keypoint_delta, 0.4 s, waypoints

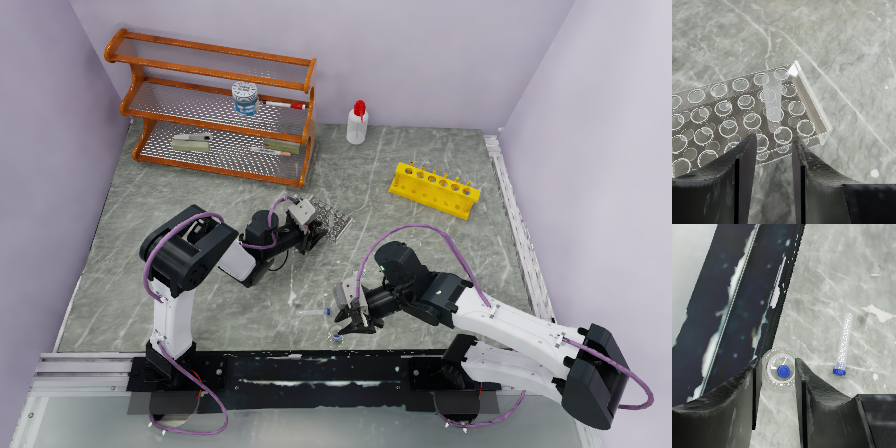R 56 824 246, -85 48 -24, -27 0 96, 24. L 14 903 522, 79 18 58, 60 -2 -80, 25. Camera 948, 5 86 51, 100 -6 0

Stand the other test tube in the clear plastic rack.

R569455548474494563504493578 L469459441477590467479582479
